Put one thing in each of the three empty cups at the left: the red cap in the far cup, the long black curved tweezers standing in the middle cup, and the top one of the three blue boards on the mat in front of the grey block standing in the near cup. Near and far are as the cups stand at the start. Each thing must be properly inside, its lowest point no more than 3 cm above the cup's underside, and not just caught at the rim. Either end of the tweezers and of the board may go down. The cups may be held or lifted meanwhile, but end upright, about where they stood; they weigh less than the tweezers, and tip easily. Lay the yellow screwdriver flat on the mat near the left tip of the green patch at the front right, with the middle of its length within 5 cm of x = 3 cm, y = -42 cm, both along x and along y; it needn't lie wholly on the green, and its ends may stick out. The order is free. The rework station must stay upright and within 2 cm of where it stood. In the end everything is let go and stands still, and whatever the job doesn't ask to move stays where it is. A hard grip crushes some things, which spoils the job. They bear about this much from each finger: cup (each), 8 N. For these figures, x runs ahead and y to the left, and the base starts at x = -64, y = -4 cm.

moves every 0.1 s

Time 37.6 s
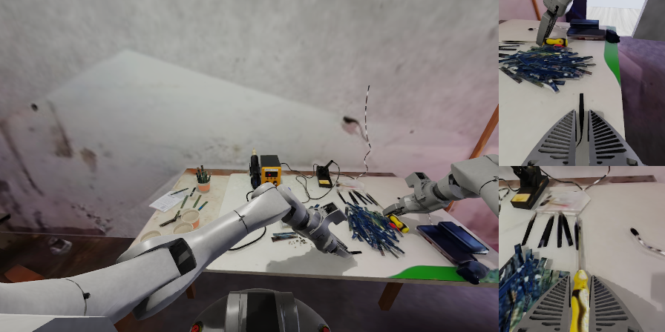C527 R646642416494582556600506502035e603563303 L583643369571569512516500401021e455572311 E500527

R500501500500500500493 L499503501500500500493
R500501500500500500493 L499502500500500500493
R500500500500500500485 L499502500500499501489
R500500500500500500485 L499502501500499501491
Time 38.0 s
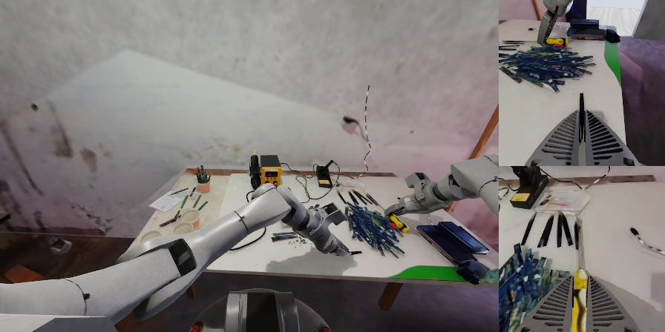C527 R646642416494582556600506502023e603563303 L583643369571569512516501401008e455573311 E500527

R500500500500500500486 L499502500500500500494
R500500500500500500493 L499501500500500500495
R500500500500500500493 L499501500500500500495
R500500500500500500493
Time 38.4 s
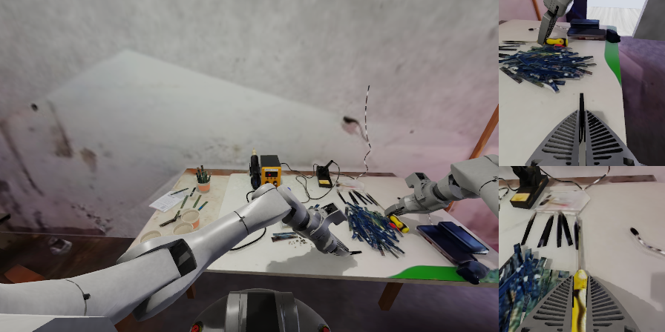C527 R646642416494582556600506502023e603563303 L583643369571569512516501401007e454573311 E500527

hold
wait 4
R500492500 L495491499
R500484500 L490481498
R499474497500498500490 L476471498500500501494
